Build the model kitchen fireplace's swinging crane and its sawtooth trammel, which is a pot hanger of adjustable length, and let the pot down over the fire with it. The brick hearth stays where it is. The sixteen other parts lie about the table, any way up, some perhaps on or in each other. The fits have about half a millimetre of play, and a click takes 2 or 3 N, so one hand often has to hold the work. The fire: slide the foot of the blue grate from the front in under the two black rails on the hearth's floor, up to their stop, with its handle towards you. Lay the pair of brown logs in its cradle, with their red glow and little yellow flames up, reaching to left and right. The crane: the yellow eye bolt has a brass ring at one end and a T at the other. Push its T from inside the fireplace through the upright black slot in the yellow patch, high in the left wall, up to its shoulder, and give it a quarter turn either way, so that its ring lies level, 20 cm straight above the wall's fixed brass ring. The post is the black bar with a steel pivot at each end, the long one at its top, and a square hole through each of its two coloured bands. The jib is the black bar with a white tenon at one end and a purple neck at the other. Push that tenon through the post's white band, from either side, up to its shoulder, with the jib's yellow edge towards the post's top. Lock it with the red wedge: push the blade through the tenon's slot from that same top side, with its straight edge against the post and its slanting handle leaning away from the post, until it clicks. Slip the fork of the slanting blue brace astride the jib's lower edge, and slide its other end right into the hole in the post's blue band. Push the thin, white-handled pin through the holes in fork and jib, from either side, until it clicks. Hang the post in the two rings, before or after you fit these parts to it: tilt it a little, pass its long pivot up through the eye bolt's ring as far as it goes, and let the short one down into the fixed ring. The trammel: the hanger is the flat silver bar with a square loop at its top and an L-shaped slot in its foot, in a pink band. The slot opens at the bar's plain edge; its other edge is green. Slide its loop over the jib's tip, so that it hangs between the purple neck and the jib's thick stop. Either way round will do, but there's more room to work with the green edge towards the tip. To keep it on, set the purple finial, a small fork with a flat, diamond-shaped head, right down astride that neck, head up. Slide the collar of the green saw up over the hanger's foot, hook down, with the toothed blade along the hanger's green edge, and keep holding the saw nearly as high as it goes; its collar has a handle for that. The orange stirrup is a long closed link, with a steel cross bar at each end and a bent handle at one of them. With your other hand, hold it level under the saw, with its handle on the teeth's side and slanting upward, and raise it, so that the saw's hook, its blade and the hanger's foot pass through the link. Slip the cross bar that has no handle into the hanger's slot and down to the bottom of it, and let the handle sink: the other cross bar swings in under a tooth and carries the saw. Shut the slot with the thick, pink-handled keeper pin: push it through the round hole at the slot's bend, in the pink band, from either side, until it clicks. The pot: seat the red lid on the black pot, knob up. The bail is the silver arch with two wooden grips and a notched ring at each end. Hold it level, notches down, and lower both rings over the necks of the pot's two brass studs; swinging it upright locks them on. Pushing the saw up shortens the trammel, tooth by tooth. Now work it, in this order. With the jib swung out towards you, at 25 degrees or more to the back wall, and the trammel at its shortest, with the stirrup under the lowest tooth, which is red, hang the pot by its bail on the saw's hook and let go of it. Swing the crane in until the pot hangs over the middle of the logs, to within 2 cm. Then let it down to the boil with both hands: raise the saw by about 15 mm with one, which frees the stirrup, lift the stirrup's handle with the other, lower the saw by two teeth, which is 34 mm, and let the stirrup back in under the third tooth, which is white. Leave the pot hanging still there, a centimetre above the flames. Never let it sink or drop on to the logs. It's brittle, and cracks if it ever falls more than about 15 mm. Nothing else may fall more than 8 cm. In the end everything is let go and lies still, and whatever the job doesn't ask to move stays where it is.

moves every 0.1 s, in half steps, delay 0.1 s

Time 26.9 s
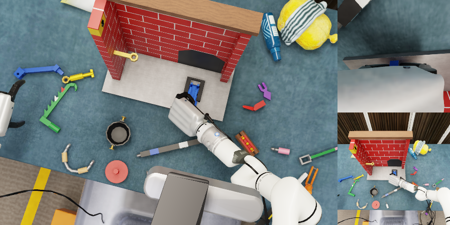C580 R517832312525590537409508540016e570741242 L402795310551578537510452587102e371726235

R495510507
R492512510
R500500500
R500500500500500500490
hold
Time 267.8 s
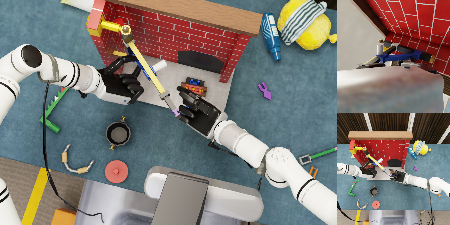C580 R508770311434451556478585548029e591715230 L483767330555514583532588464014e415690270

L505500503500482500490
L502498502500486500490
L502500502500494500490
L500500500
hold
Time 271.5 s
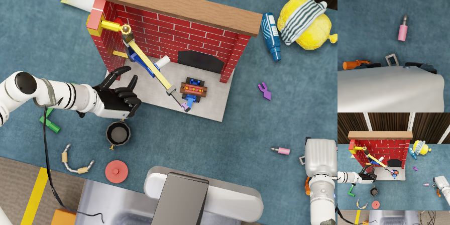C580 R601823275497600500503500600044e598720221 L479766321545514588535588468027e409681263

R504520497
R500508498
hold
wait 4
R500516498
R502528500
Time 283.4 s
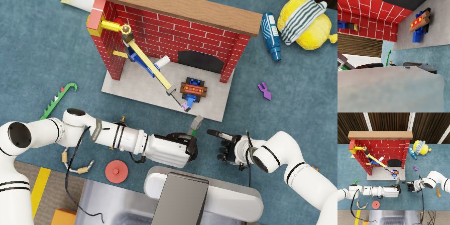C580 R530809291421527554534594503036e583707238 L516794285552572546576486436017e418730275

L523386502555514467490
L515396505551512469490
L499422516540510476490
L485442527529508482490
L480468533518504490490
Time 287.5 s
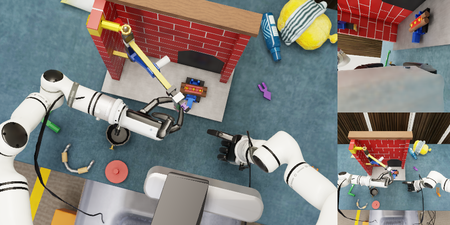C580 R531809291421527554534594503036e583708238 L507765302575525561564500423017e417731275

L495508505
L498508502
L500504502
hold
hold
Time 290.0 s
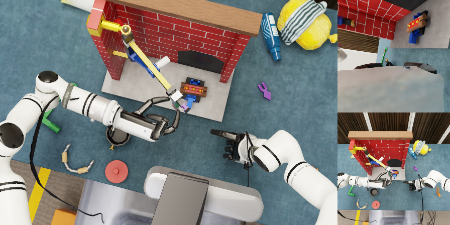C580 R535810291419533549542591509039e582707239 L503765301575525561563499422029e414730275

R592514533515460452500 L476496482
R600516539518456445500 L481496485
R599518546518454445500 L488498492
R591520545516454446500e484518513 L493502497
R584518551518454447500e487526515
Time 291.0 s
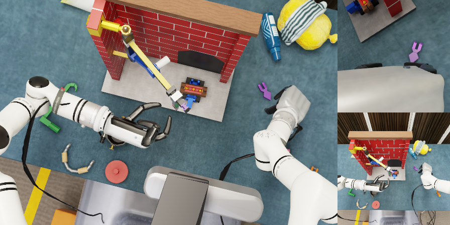C580 R576818314455588513563521575040e573715246 L499764297575526561563499422029e409726274

R519534535509472465500
R508538529509476472500
R501536516505486483500
R497532507502494491500
R499516504
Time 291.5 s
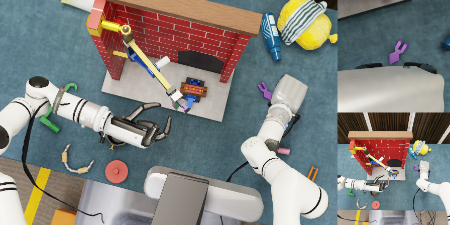C580 R579826322475596512548501587040e568728247 L499764297575526561563499422029e409726274

R500506502
hold
hold
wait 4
R496514501
R494526501
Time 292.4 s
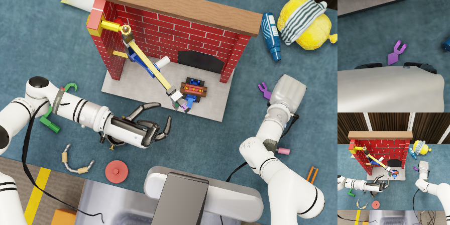C580 R579828322476596513548500588040e567731247 L499764297575526561563499423029e409726274

R492532502
R495526503
R495520503
R496512501
R498510500
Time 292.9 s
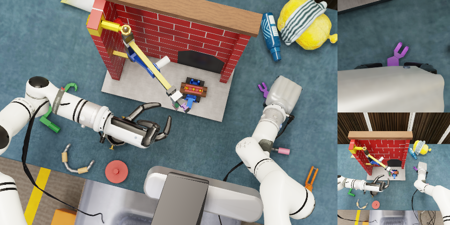C580 R578834323476596512548501588040e564737247 L499764297575526561563499423029e409726274

R498512500
R496516501
R498510500
R500504500500498500495
R500504498498498500495
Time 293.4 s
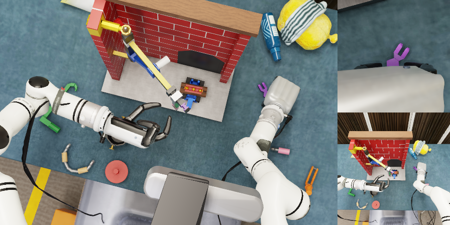C580 R577836323476596513548500588040e563739246 L499764297575526561563499423029e409726274

R500504498498500500489
R500506498498500500491
R500506498500500500487
R498502498500500500493e500504498
R498500498500500500476
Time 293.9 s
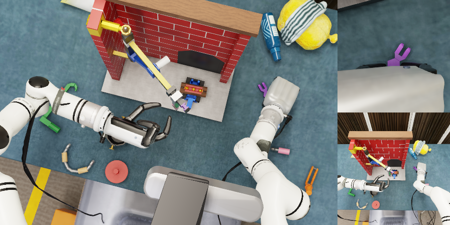C580 R577837323476596512547501588025e563740246 L499764297575526561563499423030e409726274

R498498498500500500479
R502498500500500500483
R502498500500500500483
R502498502500502500483
hold
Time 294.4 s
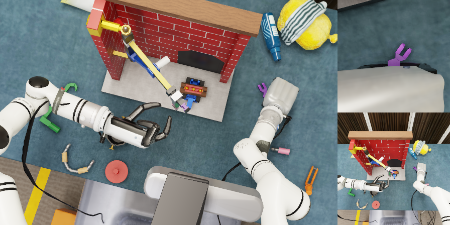C580 R577837323476596512547501588021e563740246 L499764297575526561563499423030e409726274

hold
hold
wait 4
R500482500 L497494496
R500462500 L495488493496500503500
R496440499504516509490 L484504483493502507500
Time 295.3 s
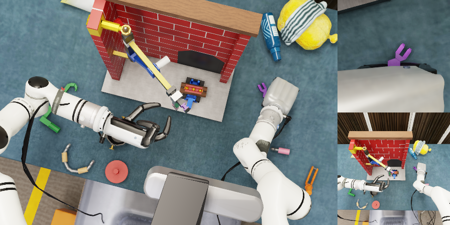C580 R576835322476596512548501588021e563737247 L498763297575526561563499423030e408725273

R491430494508532521490 L475524476492504510500
R477426488508546531490 L471528477491502508500
R473426485505554538490 L474518481495502503500
R464424485504558542490 L486508491
R462424485505558544490 L495502497
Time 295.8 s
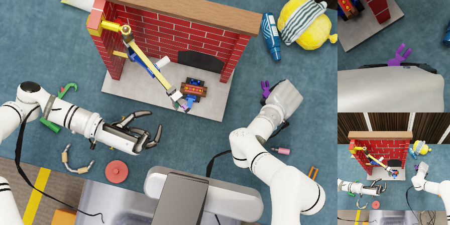C580 R572819319461588527574513566021e566723249 L493767292574533558562499421030e405723272

R458422486501558545490
R456422486499558545490
R455418487497556545490
R455416487495556546490
R455410487493556548490
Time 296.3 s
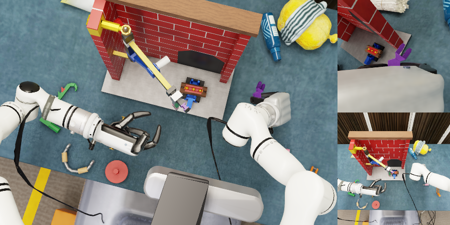C580 R560801314448570549585547522021e568710248 L492768292575533558562499421030e405724272

R452410485492554551490e516472487
R452406485490552551490e514478487
R449406482488550551490
R447402482486548554490
R444398483485546556490
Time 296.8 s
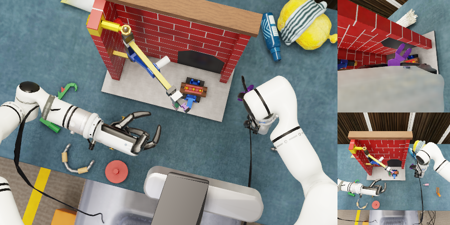C580 R546779309447552567556581481021e570702246 L492767292575533558562498421030e405724272

R444394483483546556490
R441392479483542558490
R441390479483536558490
R443392479481534559490
R469434488489520535490
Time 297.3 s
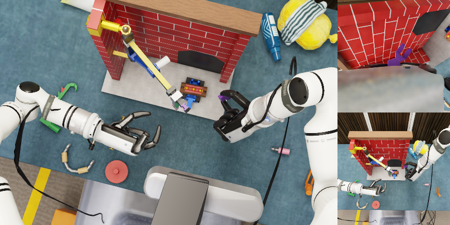C580 R530752304452538579498590456021e572698243 L492767292575533558562498421030e405724272

R495478497498504511490
R506500501
hold
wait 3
R478460490493512524490
R451420481485522550490
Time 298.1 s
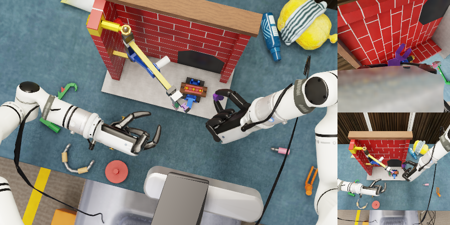C580 R527746303453535581484587453021e574698242 L492767292575533558562498421030e405724272

R441408479487518558490
R447422482488514553490
R456448484490510543490
R463470487493506536490
R474506491495502527490
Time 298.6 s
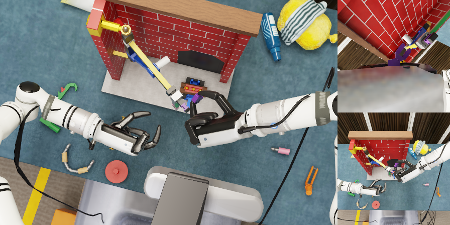C580 R514728298451524584444565449021e583703237 L492767292575533558562498421030e405724272

R480528494496502521490
R491536496498502511490
R495530497
R498518498
R498508500
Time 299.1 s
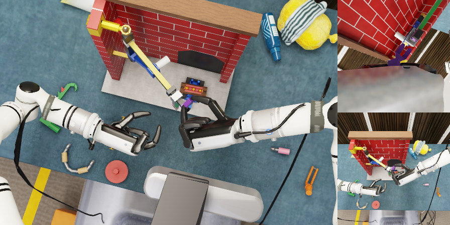C580 R511733297450519584436557449021e587712235 L492767292575533558562498421030e405724272

hold
hold
R496506501502500498490
R492510502503500495490
R492510500503500495490
R494510501503500495490
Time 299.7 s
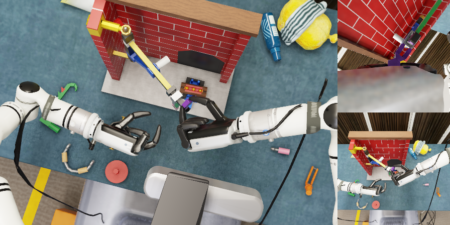C580 R510735297450519585437559449021e587712235 L492767292575533558562498421030e405724272

R496512501503500495490
R500512500
R500510500
R502514502
R500514500
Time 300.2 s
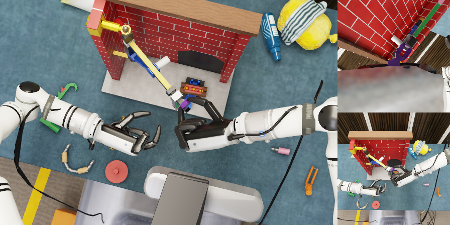C580 R509737297451519585438561450021e588713234 L492767292575533558562498421030e405724272

R500516500
R500516500
R500516500
R500512500
R500512500
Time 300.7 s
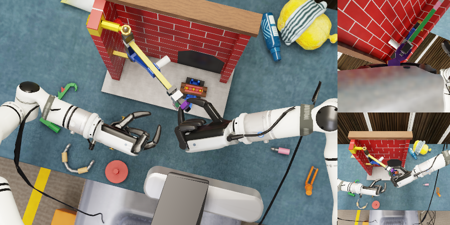C580 R509741297451519585438561450021e588714234 L492767292575533558562498421030e405724272

R502510500
R502510498
R502508498
R500506500
R500506500
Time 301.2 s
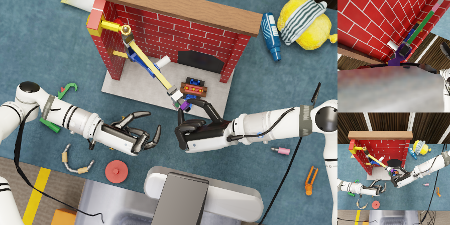C580 R509742297451518585438561451021e588715234 L492767292575533558562498421030e405724272

R502504500
R502504500
R502504498
R500504498
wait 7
R500500498500500498514
R500498498500500500500
R502496498500500500513
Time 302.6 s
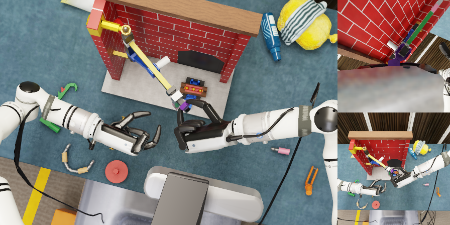C580 R509743297451519585438561450022e588715234 L492767292575533558562498421030e405724272

R502494498
R501492496500500502512
R501492496500500502512
R507488486500500502508 L485504509492488502500
R512486477 L473506520484478503500
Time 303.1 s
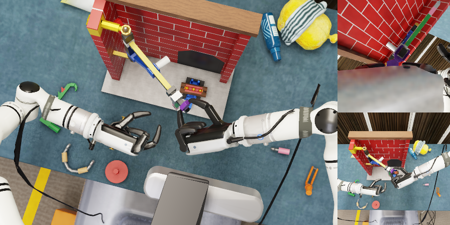C580 R510743295451520585439561450032e589715233 L492767293574534558563498422030e403723271

R517486472 L449516529474462503500
R519486472 L435526533466452505500
R516486476 L420542528459444508500
R511488482 L413546523457440509500
R504490491 L409554516453438509500
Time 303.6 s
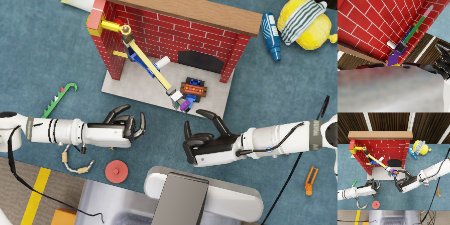C580 R514742289450520585439561450032e594715227 L478773300548553570587483454030e390719263

R502490498 L409558512453438509500
R498490502 L409564506453438509500
R498492502 L411566501451440510500
R498492500 L414566499449442508500
R498492500 L416566496451442508500
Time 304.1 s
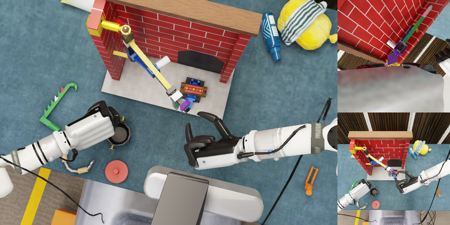C580 R514741288450520585439561450032e594715226 L456788303506583556598484513030e379715251

R500492502 L417570492451442508500e479498465
R500492502 L418574490449442508500
R500492502 L420576489446442507500
R498492500 L424578487448444504500
R498492500 L433572489454452505500
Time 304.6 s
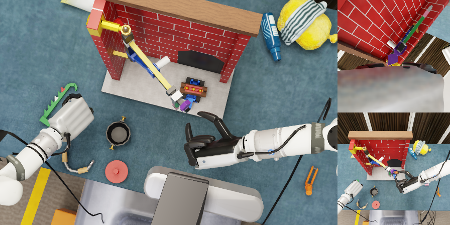C580 R514741288451520585438561450032e594715226 L434808302481598510577509563030e377714247

R498492500 L437572490456456505500
R498492500 L447562492466466505500
R498492500 L458556492474476503500
R500494502 L476544491484486501500
R500496502 L484534493492492502500
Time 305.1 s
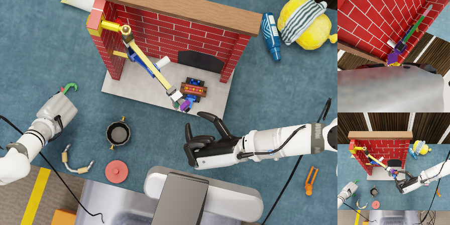C580 R514741288450520585438561450032e594715226 L420824300480595474554533578030e383713256

R500496502 L497518495
R500496500 L499506496
R500496500
R500496500
R498494500
R498494500
R500496500
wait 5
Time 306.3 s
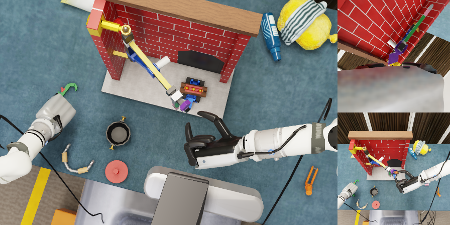C580 R514741288451519585438561450032e594714226 L419827299481594471552535578030e383715257

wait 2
L497512496
L495526493
L495522493
L495518493
L495518495
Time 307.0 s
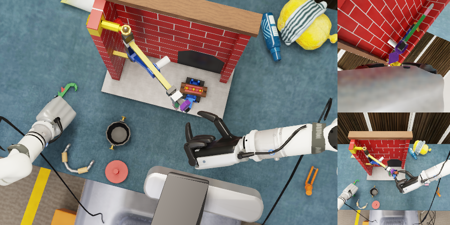C580 R514740288451519585438561450032e594714226 L418830298481594471552535578030e383718256

L495520495
L497514496
L497514496
L497514496
L495516497
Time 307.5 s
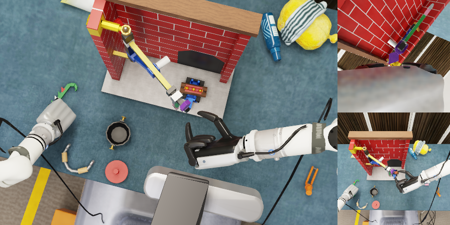C580 R514740288451519585438561450032e594714226 L418834297481594471552535578031e382721255

L497510496
L500506498500502500494
L500504498500502500494
L500506498500500500488
L500506498500500500490
